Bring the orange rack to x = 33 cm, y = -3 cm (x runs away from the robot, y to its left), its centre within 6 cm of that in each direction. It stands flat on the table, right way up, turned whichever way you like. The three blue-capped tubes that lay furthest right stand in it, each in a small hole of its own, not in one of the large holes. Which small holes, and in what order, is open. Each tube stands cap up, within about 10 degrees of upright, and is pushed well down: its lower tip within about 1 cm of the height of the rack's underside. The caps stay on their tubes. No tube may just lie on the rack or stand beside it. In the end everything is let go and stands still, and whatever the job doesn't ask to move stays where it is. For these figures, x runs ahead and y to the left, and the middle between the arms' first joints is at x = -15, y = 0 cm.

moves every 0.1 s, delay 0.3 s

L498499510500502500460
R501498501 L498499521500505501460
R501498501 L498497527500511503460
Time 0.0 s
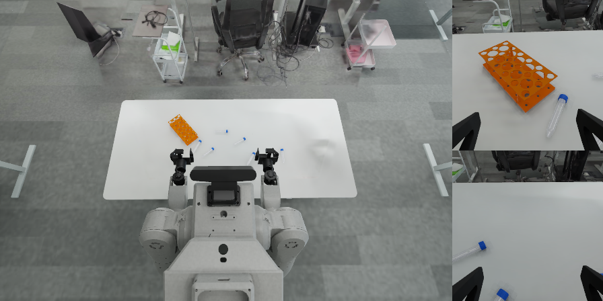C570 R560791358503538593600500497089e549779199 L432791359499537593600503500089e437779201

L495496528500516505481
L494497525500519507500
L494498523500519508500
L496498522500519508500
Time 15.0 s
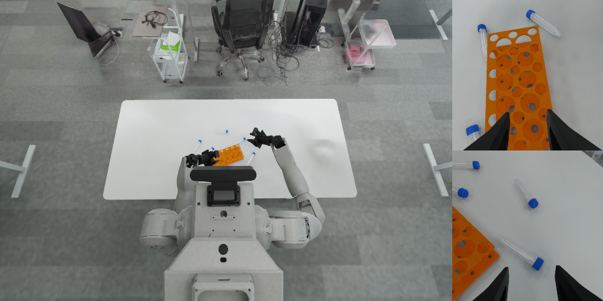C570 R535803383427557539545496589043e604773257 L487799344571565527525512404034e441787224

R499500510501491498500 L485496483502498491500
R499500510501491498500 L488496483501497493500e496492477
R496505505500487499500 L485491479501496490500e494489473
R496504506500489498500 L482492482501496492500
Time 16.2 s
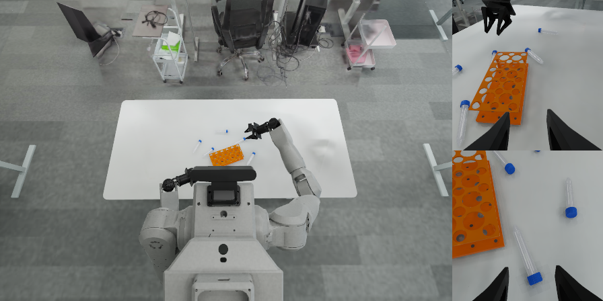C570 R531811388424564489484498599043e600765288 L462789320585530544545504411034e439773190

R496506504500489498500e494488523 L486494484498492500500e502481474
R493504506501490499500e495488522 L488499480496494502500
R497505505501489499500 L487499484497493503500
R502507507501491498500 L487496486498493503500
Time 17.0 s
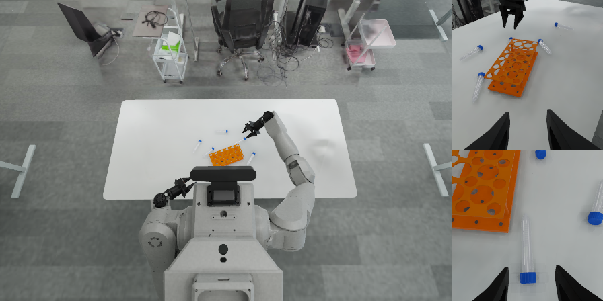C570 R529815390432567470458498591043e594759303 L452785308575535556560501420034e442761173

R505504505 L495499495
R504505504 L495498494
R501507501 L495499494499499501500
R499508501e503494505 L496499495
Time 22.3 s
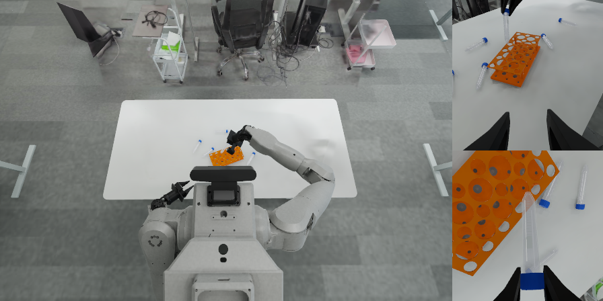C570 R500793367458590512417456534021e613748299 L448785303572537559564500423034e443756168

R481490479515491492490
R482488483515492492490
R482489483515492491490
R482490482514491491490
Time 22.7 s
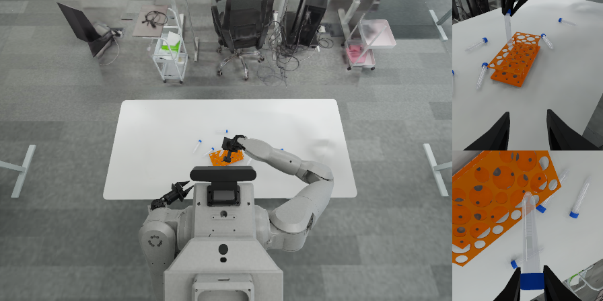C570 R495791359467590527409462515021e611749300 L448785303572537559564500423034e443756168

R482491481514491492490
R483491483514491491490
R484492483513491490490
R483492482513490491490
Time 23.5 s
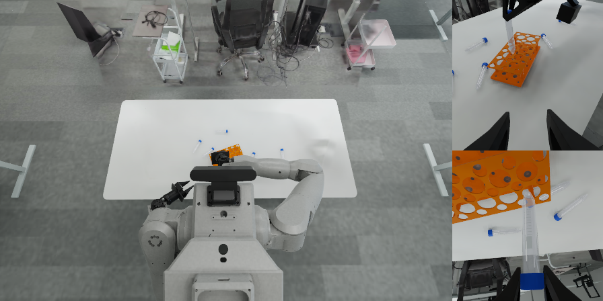C570 R484786346482581556402491481021e602752306 L448785303572537559564500423034e443756168

R492500491504497497490
R496503496
R498507499e499507492
R499509499e500508490
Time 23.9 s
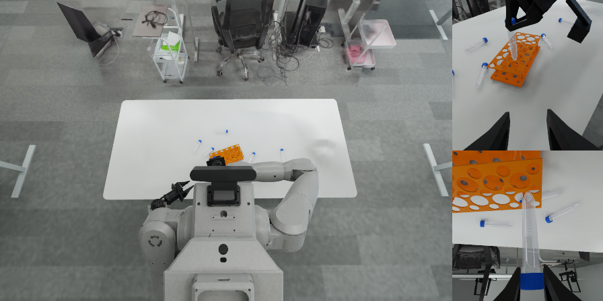C570 R479787340483577561403500474021e597754307 L448785303572537559564500423034e443756168

R499511497
R499508498
R499507499
R499507499
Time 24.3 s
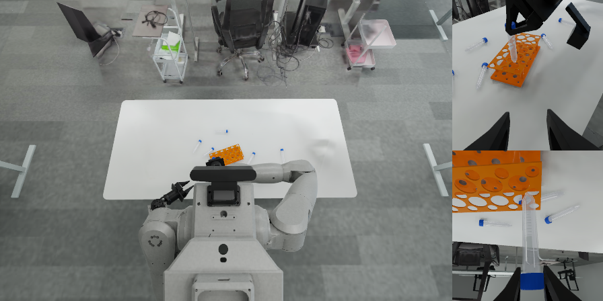C570 R479790340484577562403500474021e596756306 L448785303572537559564500423034e443756168

R500506498
R500502499
hold
Re501503496
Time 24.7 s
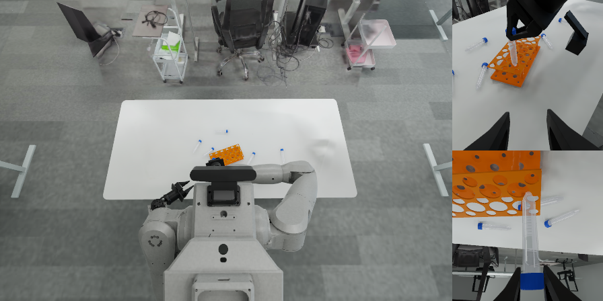C570 R479792340484577562404501473021e596757305 L448785303572537559564500423034e443756168

R499500497500500502490
R498502493
R499502493499500502490
R500503496
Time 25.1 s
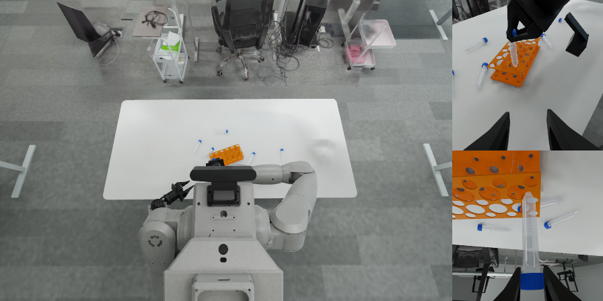C570 R478792340483577562404500474021e596757304 L448785303572537559564500423034e443756168

R500506498
R501505500
R501506500
R501506500
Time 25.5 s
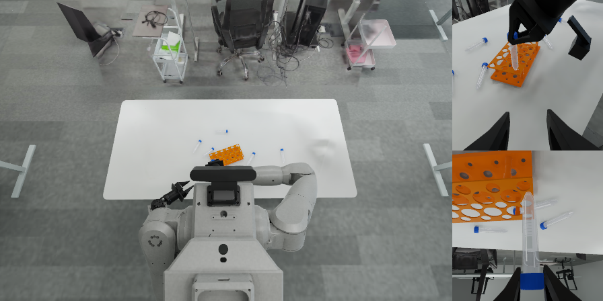C570 R477793338481577561404498473021e596758303 L448785303572537559564500423034e443756168

R501508500e500506491
R502509499e500507490
R502510498
R501509499
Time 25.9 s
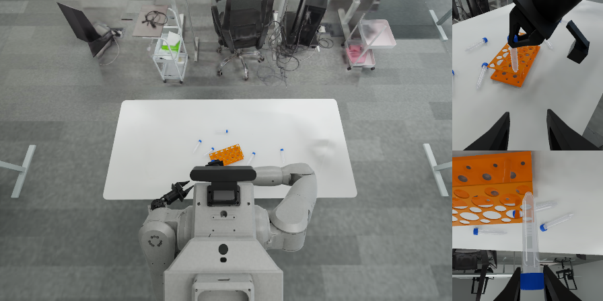C570 R477795338481577562404498473021e596759302 L448785303572537559564500423034e443756168

R501508501
R501508500
R501509499
R501509499
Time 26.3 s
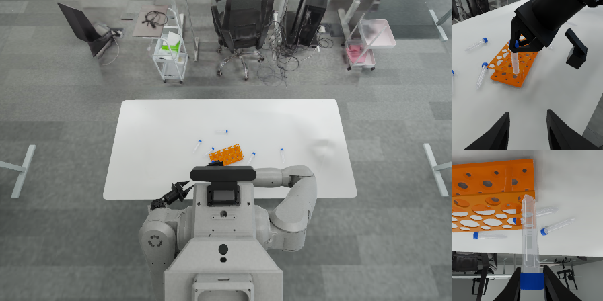C570 R478798338481577561404498473021e596760300 L448785303572537559564500423034e443756168

R501509499e500506491
R501509499e500507490
R501510498
R501506499
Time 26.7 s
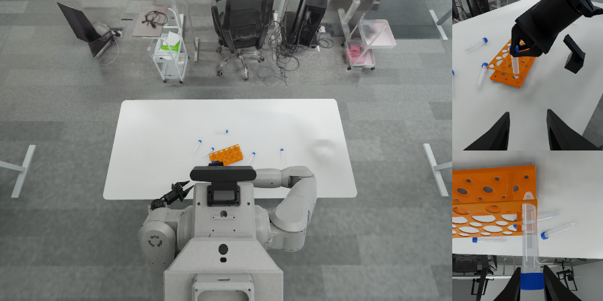C570 R478801338481576562404498473021e597761298 L448785303572537559564500423034e443756168

R501505500
R501506501
R501508501
R501509500
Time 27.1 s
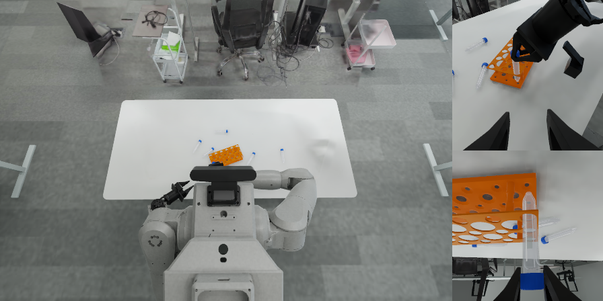C570 R478804338481577561404497473021e596763296 L448785303572537559564500423034e443756168

R501509500
R501507500e500505492
R501504500e500505493
R501503498
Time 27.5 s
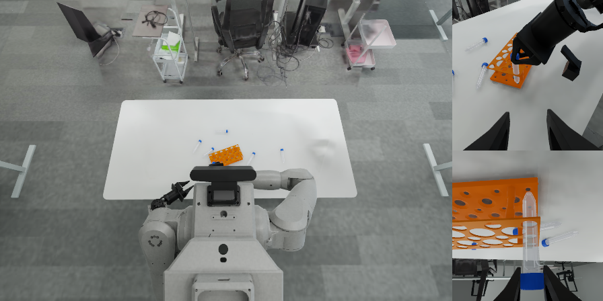C570 R478807338481577561404498473021e596763295 L448785303572537559564500423034e443756168

hold
hold
hold
R500500500500500499523
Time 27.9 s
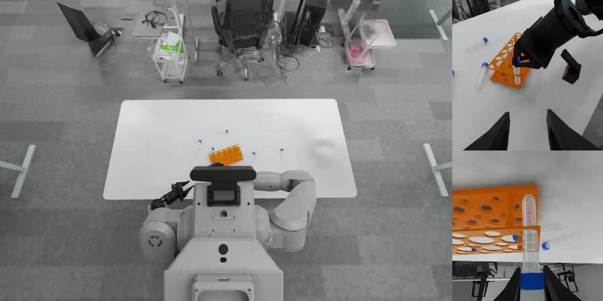C570 R478808338481577561404497474021e596764294 L448785303572537559564500423034e443756168

R500500500500500499523
R500497500500500500516
R501496499
R501487497
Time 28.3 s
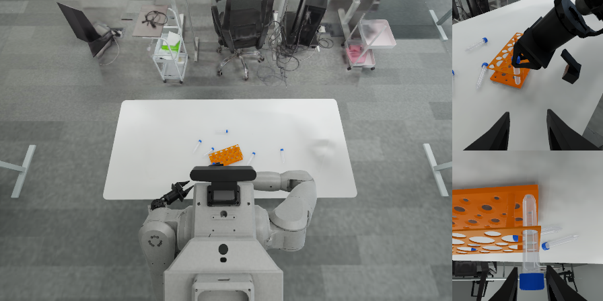C570 R478808338481577561404498473040e597764294 L448785303572537559564500423034e443756168

R502478495
R513478501496502500500
R524483507491504500500
R534492513488508500500
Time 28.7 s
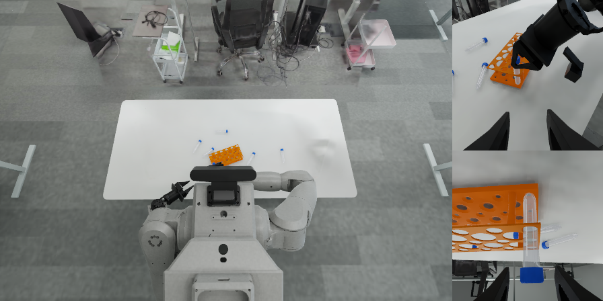C570 R478804336481577561404498473042e598763294 L448785303572537559564500423034e443756168

R534498514486509500500e518490495
R532502511484509500500
R531504510483509499500
R532506511483509499500
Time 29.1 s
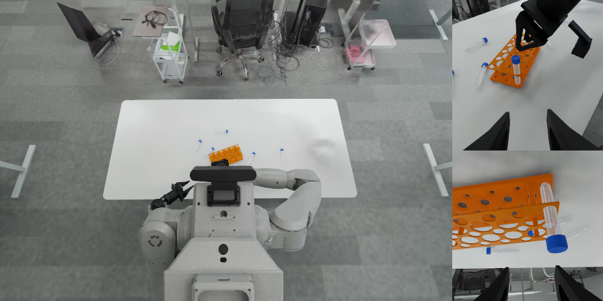C570 R488800340484586549402492482042e603760294 L448785303572537559564500423034e443756168

R532505512484510500500
R533504514485510500500
R533505515485510500500
R533506515484510500500
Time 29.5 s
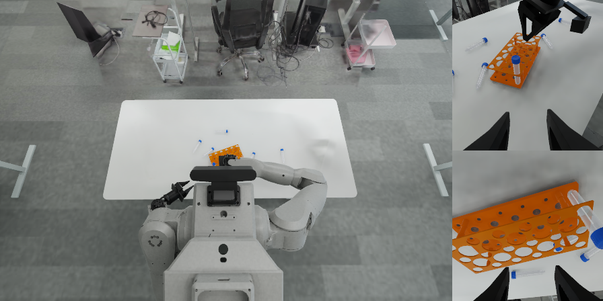C570 R500802343488595527401488497042e609756293 L448785303572537559564500423034e443756168

R533506514484510500500
R534506515484510500500
R534507515484510500500e512484506
R534508515485511500500e512483506
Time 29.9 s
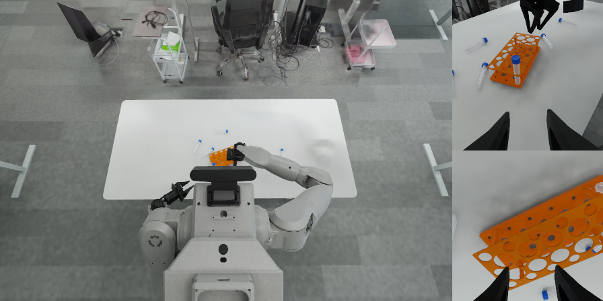C570 R512804348488599506402488514042e614751293 L448785303572537559564500423034e443756168

R535506517486511500500
R535507516485511501500
R535509515485511502500
R534511515485511502500
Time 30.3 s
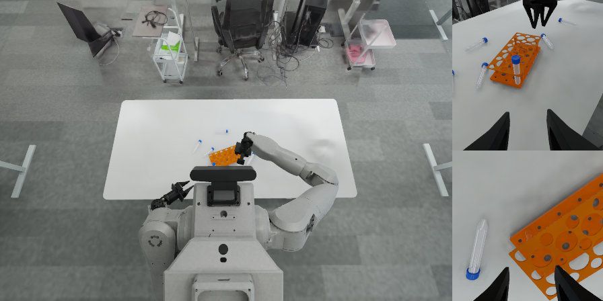C570 R524807353486598485405491530042e618747295 L448785303572537559564500423034e443756168

R533511515485510502500e504488508
R521507510491506501500e504487510
R517507510495504500500
R513507510496504501500
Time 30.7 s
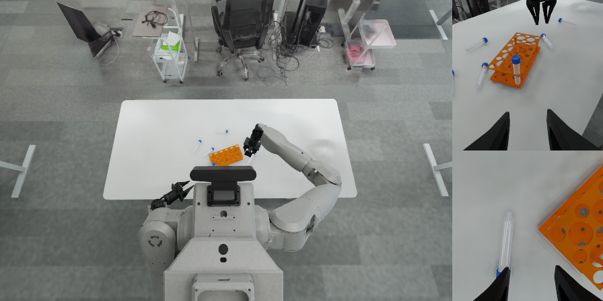C570 R537811358478591466411496546042e620744295 L448785303572537559564500423034e443756168

R514512507495504501500
R510510504496502501500e500494506
R503510501e500494507
R500508503
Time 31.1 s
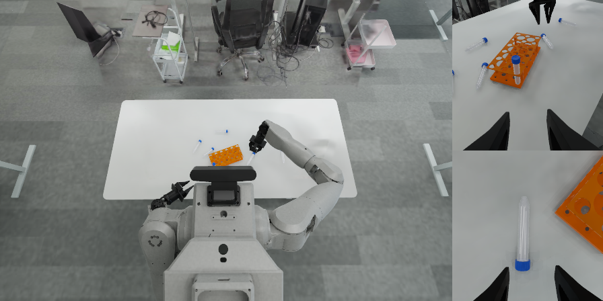C570 R545815361476589461414499552042e621741297 L448785303572537559564500423034e443756168

R498504505
R497506502
R496507500
R497508500e498497506
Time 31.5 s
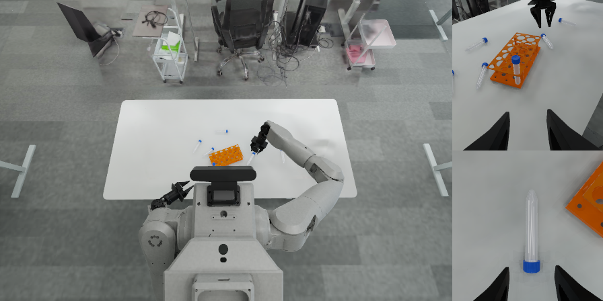C570 R546819361475588459415500552042e621740298 L448785303572537559564500423034e443756168

R498508499e499496506
R499503501
R498497505
R497497504
